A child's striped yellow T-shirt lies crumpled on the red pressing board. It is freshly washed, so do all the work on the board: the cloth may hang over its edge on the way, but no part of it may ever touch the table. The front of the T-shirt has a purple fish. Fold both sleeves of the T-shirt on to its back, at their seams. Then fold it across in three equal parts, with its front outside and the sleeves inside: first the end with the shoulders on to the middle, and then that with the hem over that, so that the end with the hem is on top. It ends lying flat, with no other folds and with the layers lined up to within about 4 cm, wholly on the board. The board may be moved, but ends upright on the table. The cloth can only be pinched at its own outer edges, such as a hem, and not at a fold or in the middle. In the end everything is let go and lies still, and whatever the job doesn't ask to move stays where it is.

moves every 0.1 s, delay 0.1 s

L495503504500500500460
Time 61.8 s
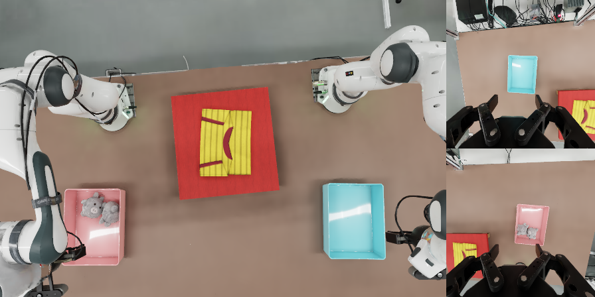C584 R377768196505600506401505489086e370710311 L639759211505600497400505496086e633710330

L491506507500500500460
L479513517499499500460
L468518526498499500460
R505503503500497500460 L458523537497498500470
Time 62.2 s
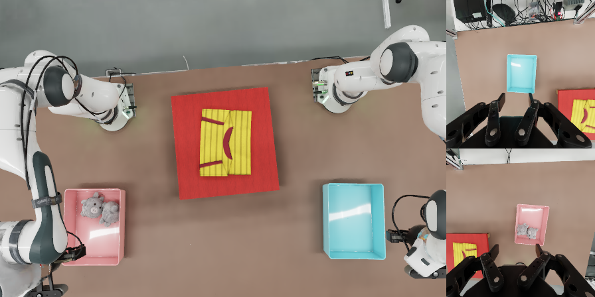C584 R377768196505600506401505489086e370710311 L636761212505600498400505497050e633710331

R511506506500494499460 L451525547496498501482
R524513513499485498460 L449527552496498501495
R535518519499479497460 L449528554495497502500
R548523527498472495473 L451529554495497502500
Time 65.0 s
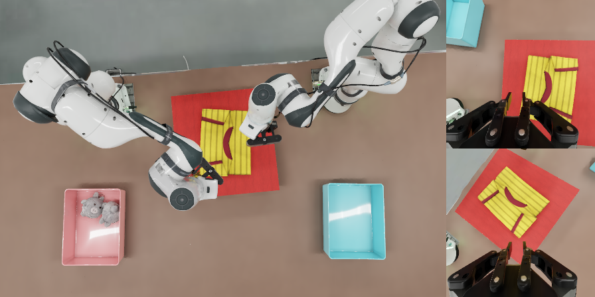C584 R478824255506598520571510430027e387711312 L531824299505598481401502486026e621713372

R564529525500465493500 L444526532499498502500
R560527522500467494500 L446524530
R555526519499469495500 L453519525501498502500
R539517509498479496500 L461512519503498503500
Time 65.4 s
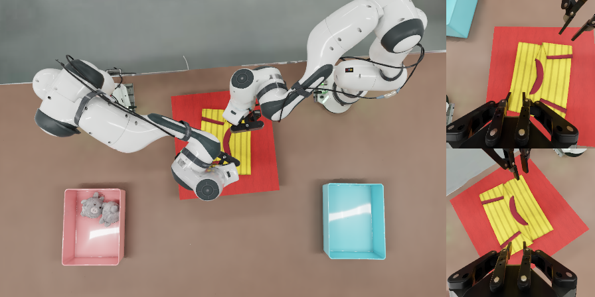C584 R495833265505597523591505459027e396715305 L518833310506597476401502484026e613712363

R530512504498484497500 L469505512503498504500
R522508500498487498500 L475503506501499503500
R515503498498491498500 L484502502
R511501497498494499500 L489501501
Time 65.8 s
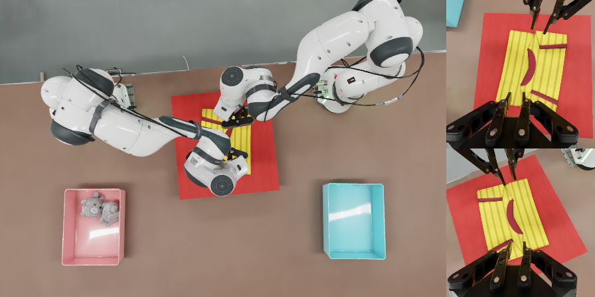C584 R504837268504597524596503474027e402719300 L510836315504598481401501484026e608713355

R507500497498496499500 L493500496497499500500
R505499496498497500500 L494500494497499500500
R504499496498497500500 L494500493497498500500
R504499497498498500500 L494500493497498500500
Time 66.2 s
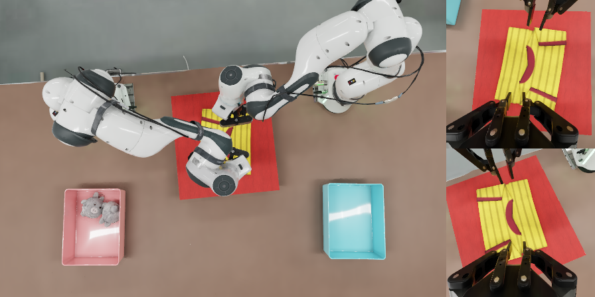C584 R505838268504597524597502476027e403720300 L509836317503598481401500484026e607713355

R504500498 L495500493496499500500
R503500499 L497500494496500500500
L498500496
hold
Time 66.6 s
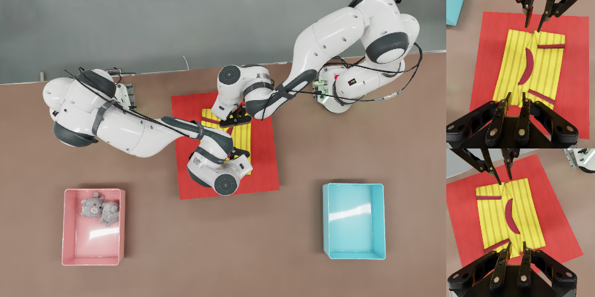C584 R506837268504597522597501478027e403720299 L507836315504598479402500482026e605714358

hold
L500499502
L501499503
L501499503
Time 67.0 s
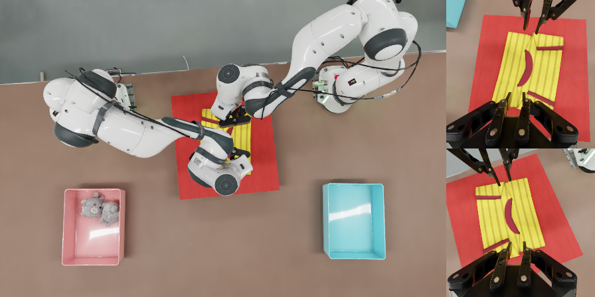C584 R506838268504597522597501478027e404720299 L507837314504597477402500482026e604714360

L501499503
L501499503
L501499503
L501500502
L502500502
L502500502
L502500503
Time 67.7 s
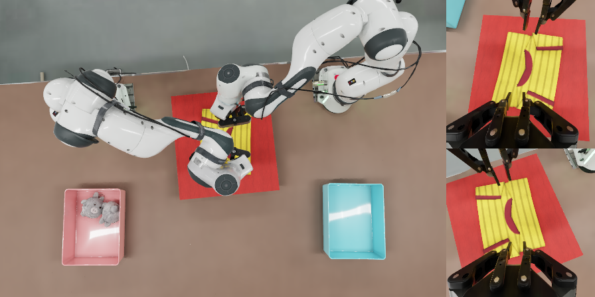C584 R506838268504597522597501478027e404720299 L507836314503597477402499482026e605714360

L502501502
L502502502
L502502500
L502501500
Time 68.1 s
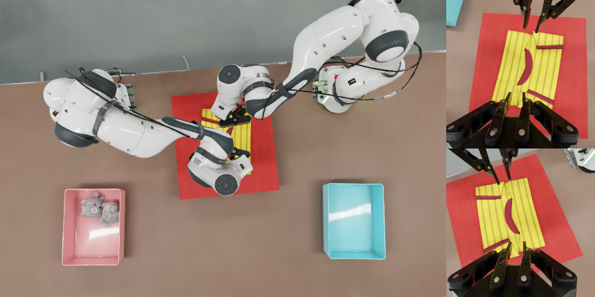C584 R506838268504597522597501478027e404720299 L507836315503598479402499482026e605714359

hold
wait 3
R499504500 L500504499
R499509501 L500509498
R498519501 L501520499
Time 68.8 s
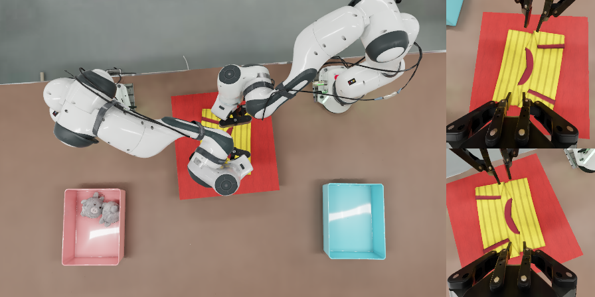C584 R506838268504597522597501477027e404720299 L508837315503598479402500482026e605714359

R498529502 L500529499
R499535501 L500534496
R500537500 L501536492
R502533500 L500532489496500498500
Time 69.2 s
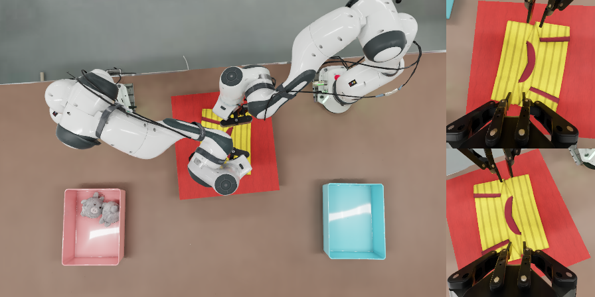C584 R505843268503597523597503477027e405721298 L508842318502598482401499483026e604715360

R502527500 L499528489496500498500
R502520500 L497523490496500498500
R502516500 L496520490496499499500
R502514500 L496517491497499499500
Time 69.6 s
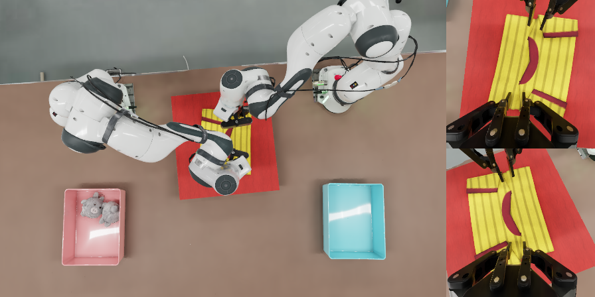C584 R505850268503597523597503477027e407724295 L509849317503598481401500484026e599717363

R502513500 L496516492497499499500
R502514500 L496516492
R502514500 L496516492
R502513500 L496515492
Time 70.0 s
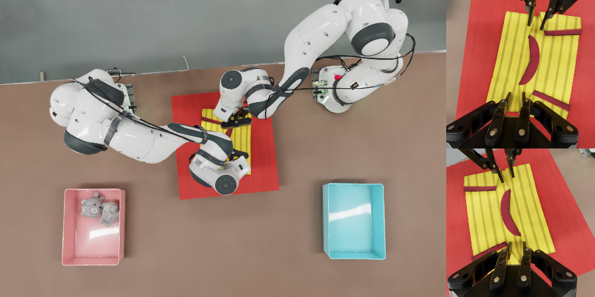C584 R505853268503597523597503477027e408725294 L509851317503598481401500483026e597718365

R501512500 L496514492
R501509500 L496512492
R501508500 L496510492
R501506500 L496509493
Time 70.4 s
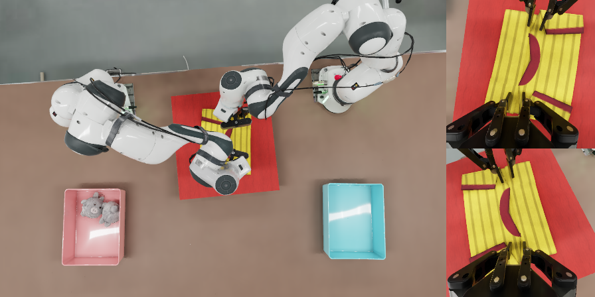C584 R505854268503597523597503477027e409725294 L509853317503598480401500483026e596719366

R501506500 L496508493
R501506500 L496507493
R501506500 L497505494
R500505500 L499505495
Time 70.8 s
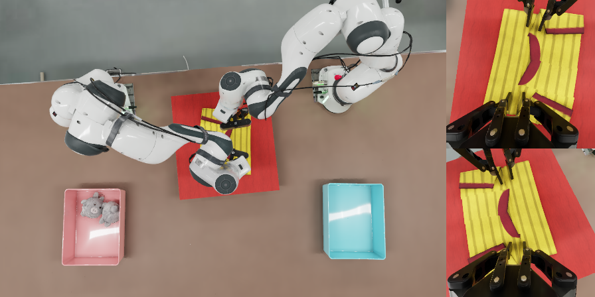C584 R505855268503597523597502477027e409725294 L508854316503598480401500483026e595720366

R500503500 L500505496
R500503499 L501505497
R500503499 L502505497
R499503499 L502505497
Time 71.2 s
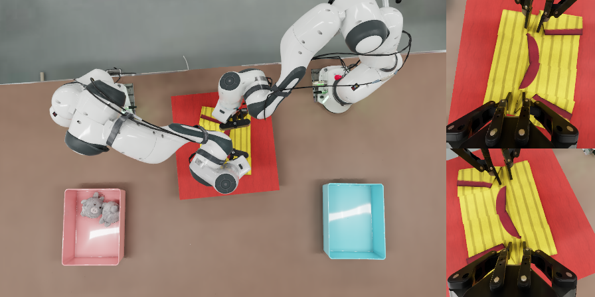C584 R505855268504597522597502477027e409725294 L508854316503598479401499483026e594720367

R499503499 L502505498
R499503499 L502505498
R499503499 L502505498
R499503499 L502505498
R499497499 L502499498
R499492499 L502493498
R499492499 L502493498
R499492499 L502493498
R499492500 L503494499
R499492500 L503494500
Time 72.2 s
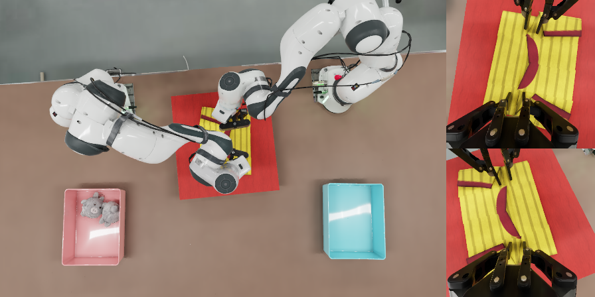C584 R506855268504597522597502477027e409725294 L507853315503598479402499483026e594720367

R499492500 L503494500
R499493500 L503494500
R499494500 L503495501
R498496501 L503496501
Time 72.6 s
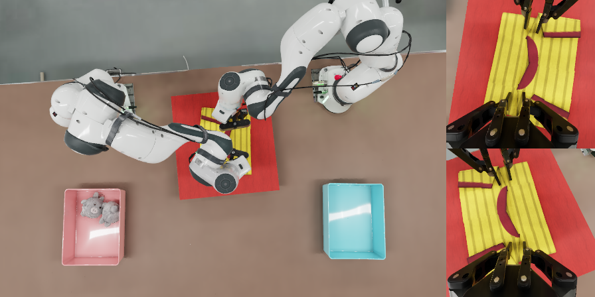C584 R506854268504598522597501477027e409725294 L507853315503598479402499483026e595720367

R497498501 L502498500
R498499502 L502499499
hold
hold
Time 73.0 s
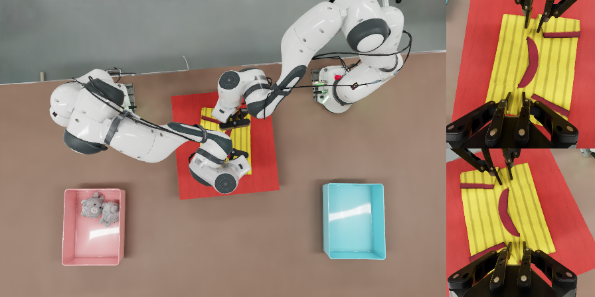C584 R505853268504598522597501478027e408724295 L508852315504598478401500483026e595720368

hold
R500500500501500500473 L500500501500499501473
R500500500501500500473 L500500501500500501473
R500500500501500500474 L500500501500500501474
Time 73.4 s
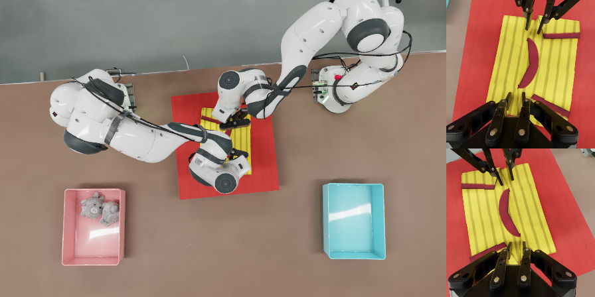C584 R505853268503597522597502478012e408724295 L508852315504597478401500483012e595720368

R501500500500500499489 L500500501501500501488
R501500500500500499489 L500500502501500501489
R501500500500500499489 L500500502501500501489
hold
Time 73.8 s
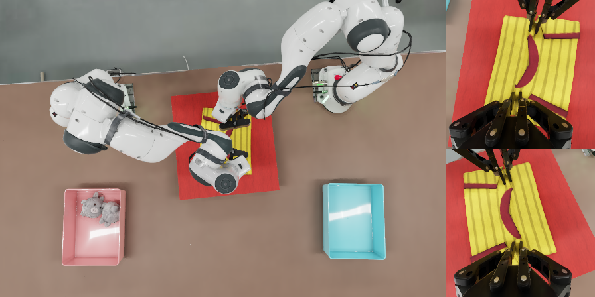C584 R505853268503597522597502478012e408724295 L508852315504597478401500483011e595720368

hold
hold
hold
hold
hold
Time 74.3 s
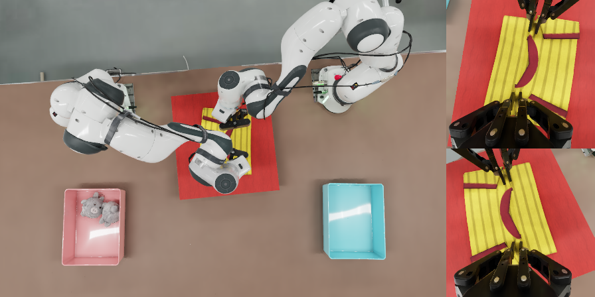C584 R505853268503597522597502478012e408724295 L508852315504597478401500483011e595720367

hold
hold
hold
hold
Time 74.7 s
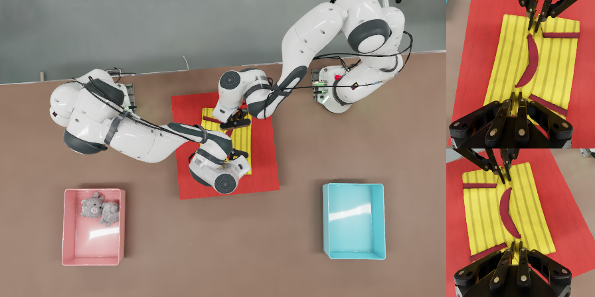C584 R505853268504597522597501478012e408724295 L508852315503598478401500483011e596720367

hold
hold
R500495500502499500490 L500495500498501499490
R500489500504499500490 L500489500496501499490
R498472499507498499490 L500473501493504499490
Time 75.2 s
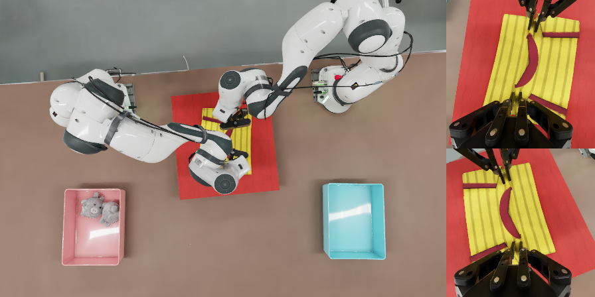C584 R506853268504597523598501478011e408724295 L508851315503598478401499483011e597719367

R497458499510497500490 L501460502490505498490
R494439499510497500490 L502444504491509498490
R492427500509497500490 L503433505493512498490
R488419504506499500490 L503428504496515498490
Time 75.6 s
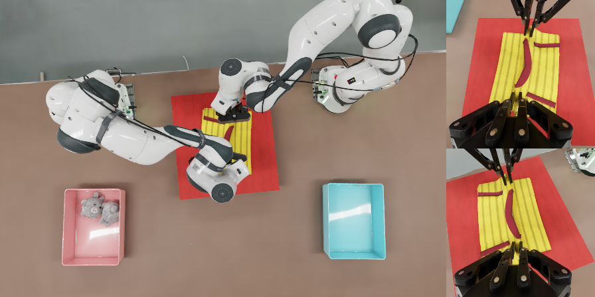C584 R504842268505595531598501480011e404722296 L507839315501595467400498490011e604717369

R490440505503500500490 L504446503500512498490
R486439507 L503444501501515497490
R483436509501504501490 L504436497500519497490
R479428511501508502490 L504421495499523497490
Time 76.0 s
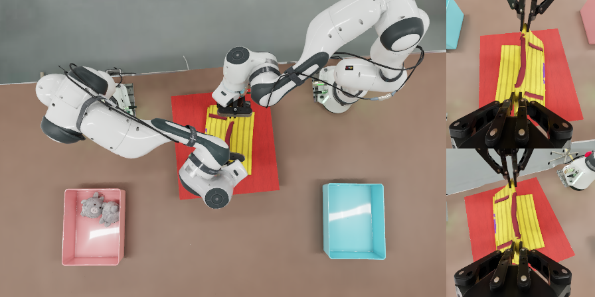C584 R501819269507594534598500480011e396716304 L508821316496595468400498507011e617712366

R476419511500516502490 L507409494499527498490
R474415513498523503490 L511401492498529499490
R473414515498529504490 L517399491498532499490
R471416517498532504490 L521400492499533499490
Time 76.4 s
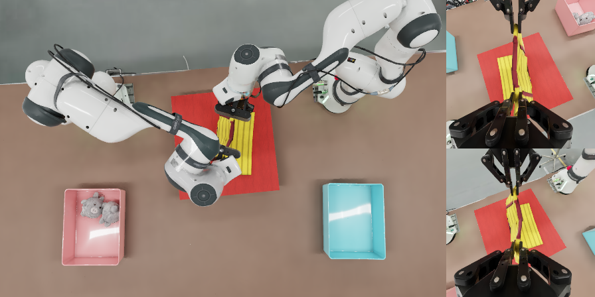C584 R497798272512594533594500466011e388711314 L509801312490595472405500531011e626711368

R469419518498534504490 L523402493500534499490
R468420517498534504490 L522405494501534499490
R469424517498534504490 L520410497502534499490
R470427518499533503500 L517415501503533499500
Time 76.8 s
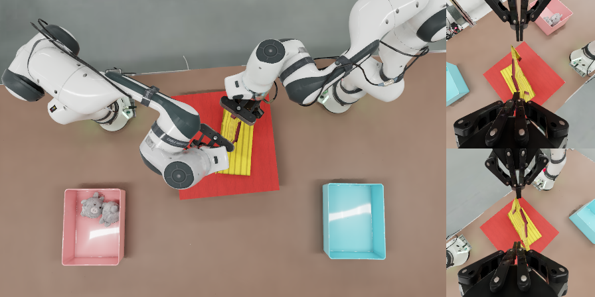C584 R490773278519595525579500439001e377709329 L515775307483595476421501561000e636712371

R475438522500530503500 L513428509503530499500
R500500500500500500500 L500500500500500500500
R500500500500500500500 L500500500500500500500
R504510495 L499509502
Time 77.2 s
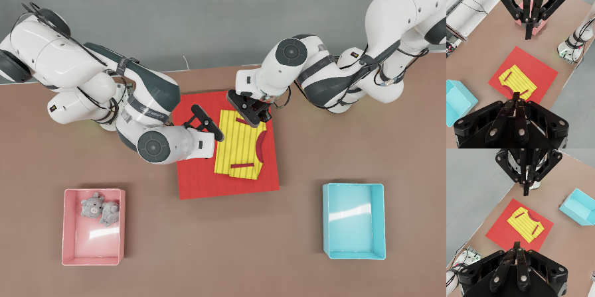C584 R484758283523596518566498425000e370710340 L518761304480596481434501575000e639712369

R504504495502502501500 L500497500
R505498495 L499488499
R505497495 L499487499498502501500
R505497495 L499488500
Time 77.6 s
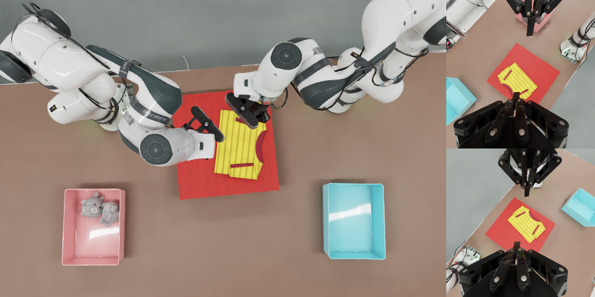C584 R484761283522596519567499426000e370710340 L518764304481596481433501574000e638712369

R505497495 L500491501
R505497496 L501495503
R505498496 L503498504
R504498497 L504500504
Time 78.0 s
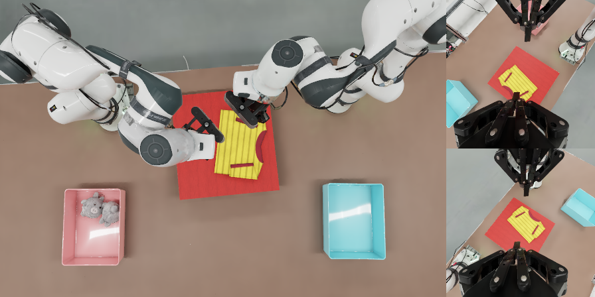C584 R484761283523596518566499425000e370710339 L517761303480596480434502575000e638712370

R503499498 L504501503
L504501502
L502501501
R498499501 L502502501
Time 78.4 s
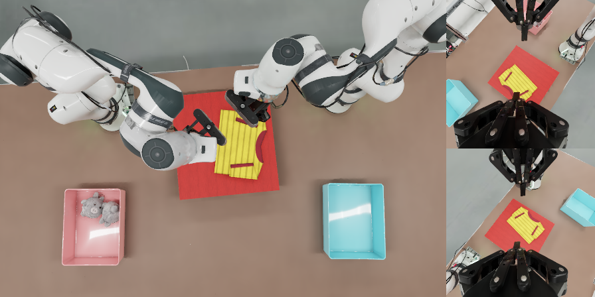C584 R486760282523595520566500425000e371709338 L518761304480596480434502575000e638712371

R497500501 L501502500
R497500500 Le503499496
R496500500
R496500499
R496500499
R496500499
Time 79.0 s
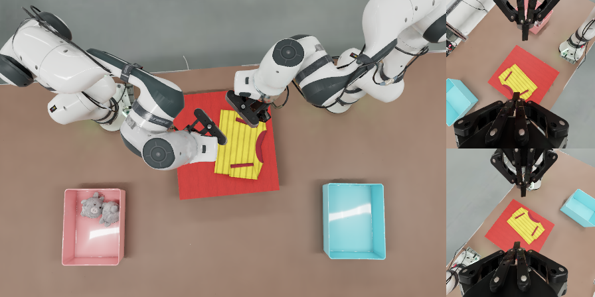C584 R486760282523595520566500425000e371709337 L518761304480596480434502575000e638712371

R496500499
R497500500
R497500500
R498500500 L499500498
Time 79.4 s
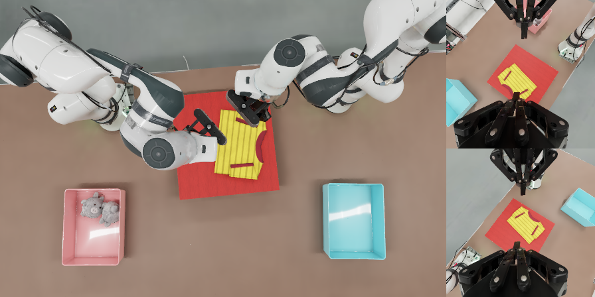C584 R485760282522596520566500425000e371709337 L518761305480596482434501576000e639712370

L499500497
L499500497
L498500498
L498500498
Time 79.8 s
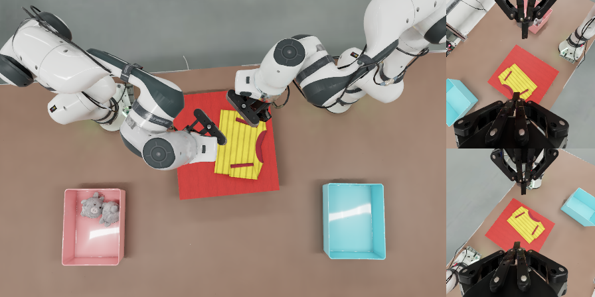C584 R485760282522596519566500425000e371709337 L519761305480596481434502575000e639712370

L497500499
L498500499
L498501500
L498501500
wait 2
R503506499500499500527 L498501500500500500527
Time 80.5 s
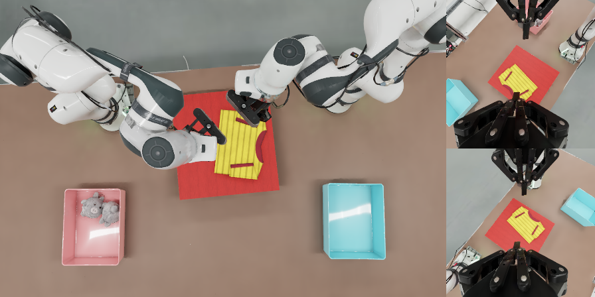C584 R485760282522596519566500425000e371709338 L519761304480596480434502575000e639712370

R507512498500498500527 L499500500500500500527
R517526494500496500526 L499500500500500500526
R527538491500493500514 L499500500500500500514
R539551487499490500500 L502506501500498500500
